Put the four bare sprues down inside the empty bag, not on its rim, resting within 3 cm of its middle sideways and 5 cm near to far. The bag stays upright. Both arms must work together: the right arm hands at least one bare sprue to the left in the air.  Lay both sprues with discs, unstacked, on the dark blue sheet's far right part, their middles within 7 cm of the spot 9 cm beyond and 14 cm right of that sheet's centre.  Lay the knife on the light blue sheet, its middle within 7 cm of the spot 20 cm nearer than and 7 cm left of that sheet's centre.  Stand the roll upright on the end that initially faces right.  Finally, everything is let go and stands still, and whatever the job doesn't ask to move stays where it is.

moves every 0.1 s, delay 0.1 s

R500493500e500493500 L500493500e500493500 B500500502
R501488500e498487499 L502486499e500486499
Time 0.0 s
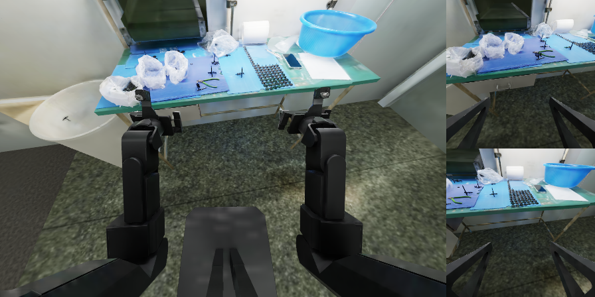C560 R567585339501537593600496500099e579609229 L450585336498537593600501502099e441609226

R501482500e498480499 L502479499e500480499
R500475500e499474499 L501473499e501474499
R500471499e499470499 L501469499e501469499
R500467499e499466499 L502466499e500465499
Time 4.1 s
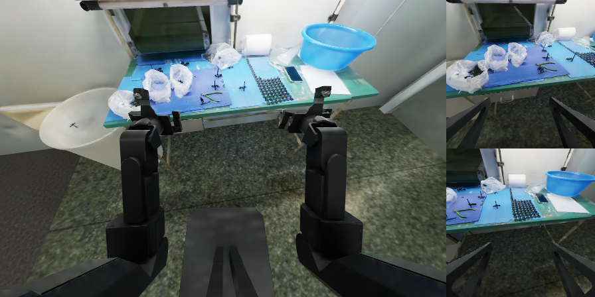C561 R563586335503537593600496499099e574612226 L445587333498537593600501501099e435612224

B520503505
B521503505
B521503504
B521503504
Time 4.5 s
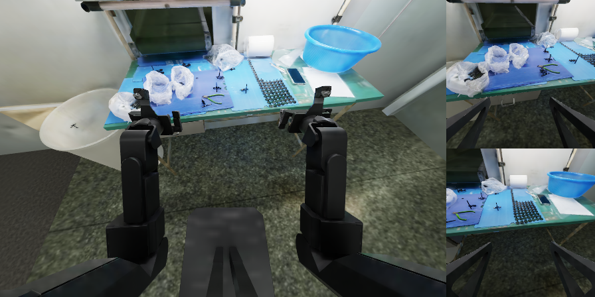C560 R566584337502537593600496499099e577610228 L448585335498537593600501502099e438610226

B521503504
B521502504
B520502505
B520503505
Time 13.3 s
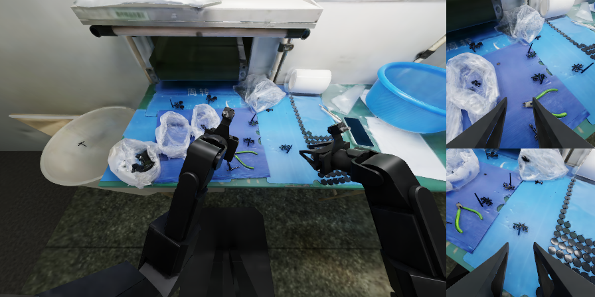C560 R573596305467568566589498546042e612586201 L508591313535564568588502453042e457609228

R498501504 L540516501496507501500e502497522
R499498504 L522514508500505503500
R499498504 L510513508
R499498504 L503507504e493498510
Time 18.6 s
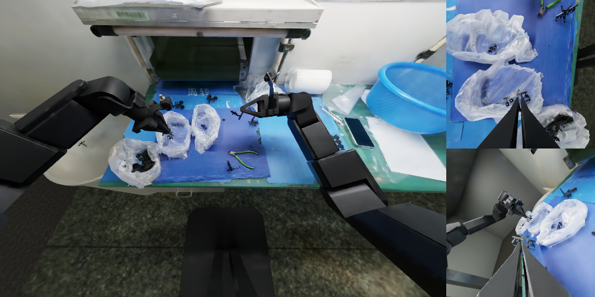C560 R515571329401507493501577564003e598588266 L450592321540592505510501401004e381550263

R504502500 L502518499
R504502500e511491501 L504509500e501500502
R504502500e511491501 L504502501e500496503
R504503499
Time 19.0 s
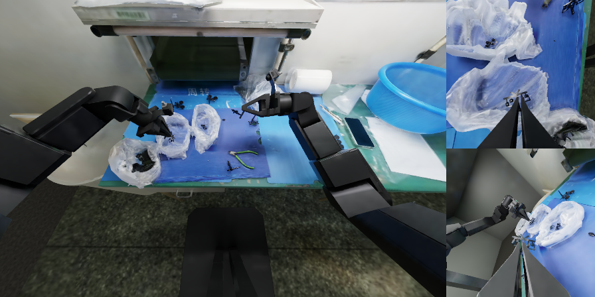C560 R517572329400508495503577564003e600587266 L451599320541591503510499400004e382552262

L499497502
L498496503
L499496503
L499497502
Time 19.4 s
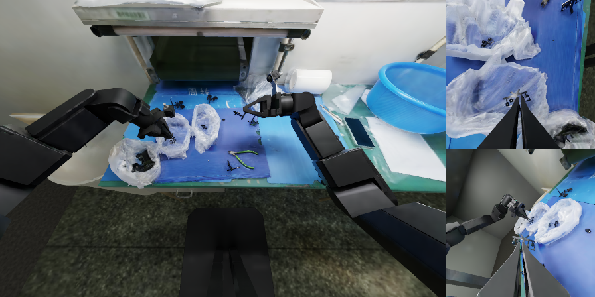C560 R517572329401508494503577564003e601586266 L450599320541591504510499401004e382552262

hold
hold
L500499500500500500514
L500499500500500500513
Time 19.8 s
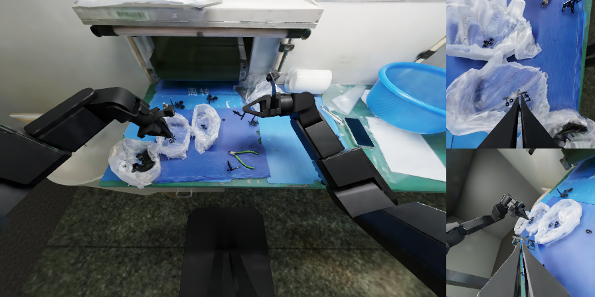C560 R517572329400508494503577564003e601586266 L450598321541591504510500401004e382552263

L500499500500500500511
hold
hold
hold
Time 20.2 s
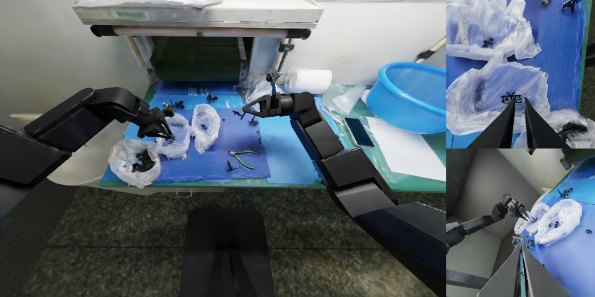C560 R517572329400508494503577564003e601586266 L450598321541591504510500401015e381551263

hold
L499491500
L498482500
L507473501504504497517
L517471501507510495517
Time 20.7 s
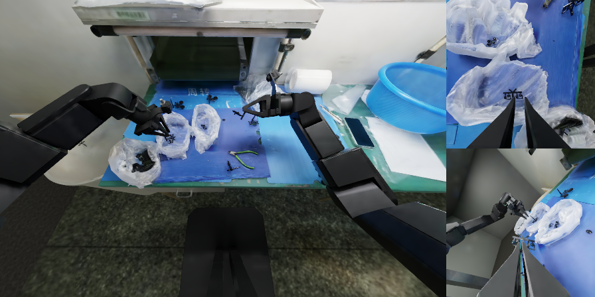C560 R517572329400508494503577564003e601586266 L449595322540591505511500401019e381550263

L540469503511519489510e510499518
L557467507515524484500e521510526
L566467509517526483500
L566467509516526482500
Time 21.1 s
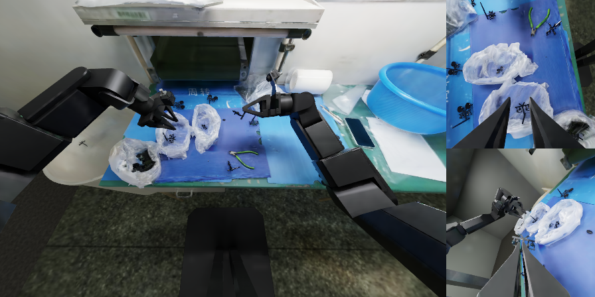C560 R517572329400508494503577564003e601586266 L463584323554584507486517402031e386550270

L563465511516525481500
L561465514516524481500
L555470511513521482500
L549476509510518484500e528497525
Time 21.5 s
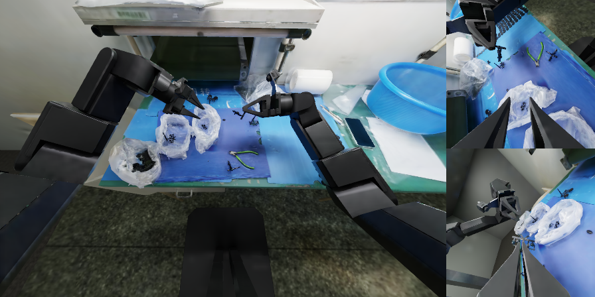C560 R517572329400508494503577564003e601586266 L491572328576565500458548423031e404562283

L534482502507512491500
L534492496506508496500
L534501490502506496500e511497510
L524503490500504497500e500490506
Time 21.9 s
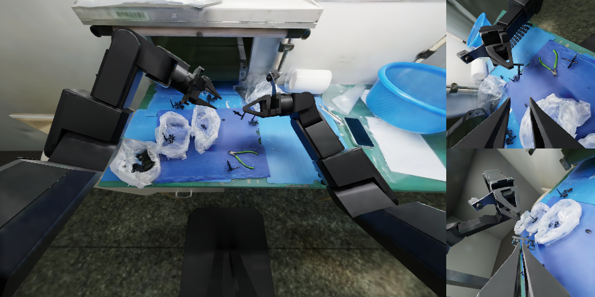C560 R517572329400508494503577564003e601586266 L500568332581559498456557431031e411561289

L504511492500502503500
L501499498
L502496497
L503495497
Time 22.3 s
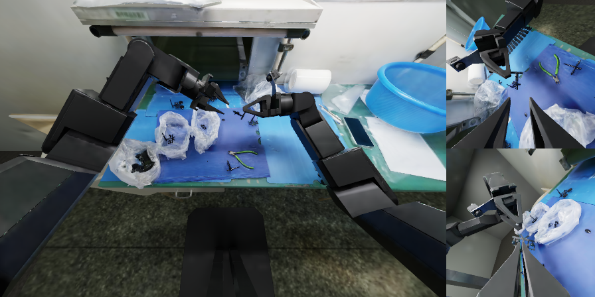C560 R517572329400508494503577564003e601586266 L503572329580560495454556431031e411560290

L502496497
L502495497
L502497497
L502497498
L501497499
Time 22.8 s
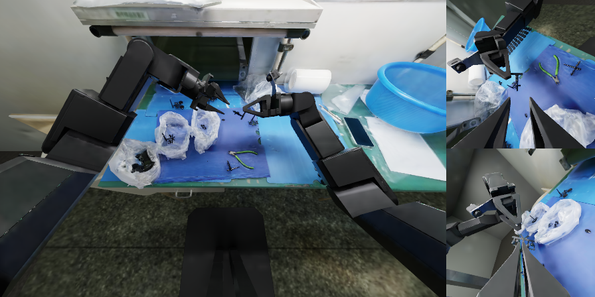C560 R517572329400508494503577564003e601586266 L504571329580559494454556432031e411560290

L501498500
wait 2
L506501500
L512504501
L518507500e504490508
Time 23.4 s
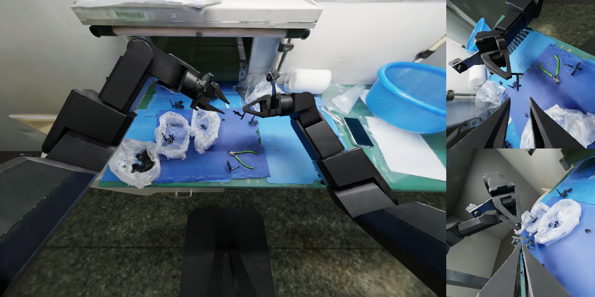C560 R517572329400508494503577564003e601586266 L505571329581559495454557432031e411559291

L521510500e504487510
L513515497498502503500
L510514499
L507513502
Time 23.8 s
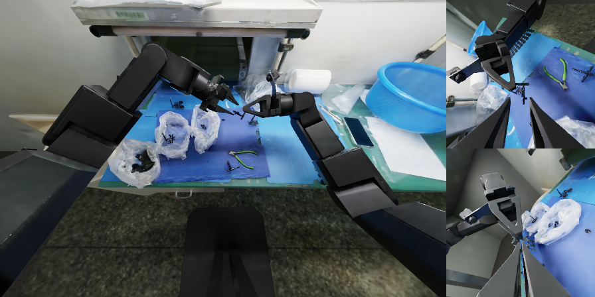C560 R517572329400508494503577564003e602585266 L511572329581558495454559433031e413557293

L507511500e501492505
L504511501e497489504
R498498499 L503511499498500503500
R498498499 L500507502499499502469
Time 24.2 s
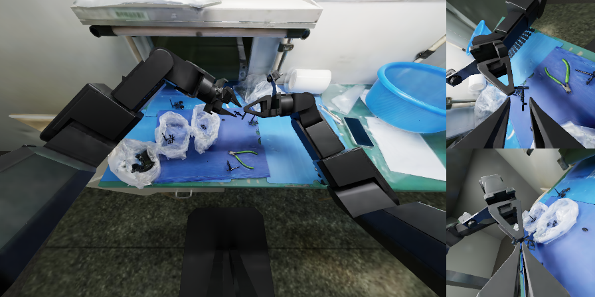C560 R518573330401509495504577564003e602585266 L514574329581558495454558433031e413555294

R499498499 L500505501498499501469
R499499498 L500504502498499500482
R498500498 L501502502498499500492
R498500498 L500503503499499500492
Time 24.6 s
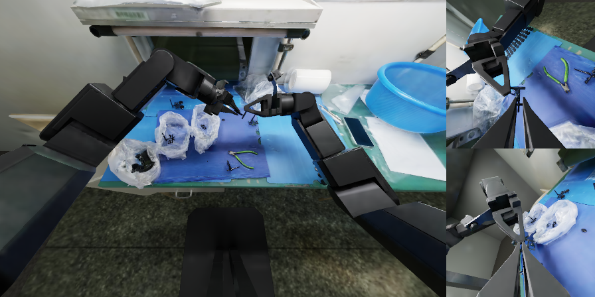C560 R518572331400508496504577564003e602585266 L514575328580559495453558433009e413555295

R499500498 L501502502499499500492
R499500498 L500502503
R498500498 L500502503
R499500498 L500502503
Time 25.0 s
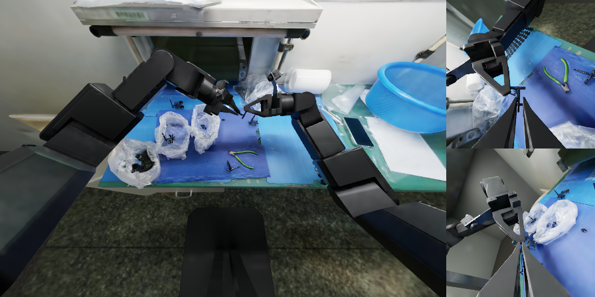C560 R518572331400508496504577564003e602585266 L514575328580559494453557433009e413555295

R499500498 L501501502
R498500498 L501501502
R499500498 L501502502
R498500498 L500502502
R498500498 L501501502
R498500498500499500519 L501501502
R499500498500499500519 L501502502
R499500499499499500515
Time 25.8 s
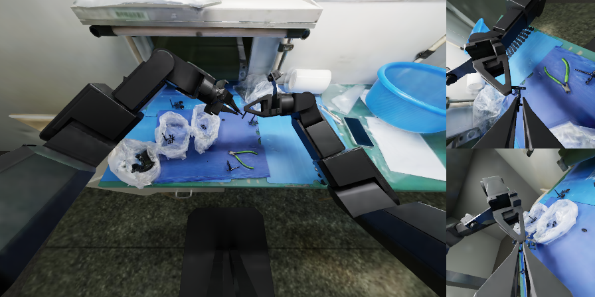C560 R517573330401509494503577564019e602585266 L514575329581559495454558432008e413555295

R501498502
R501498502
R501498502
R501498502
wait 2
R507498501
R515497501
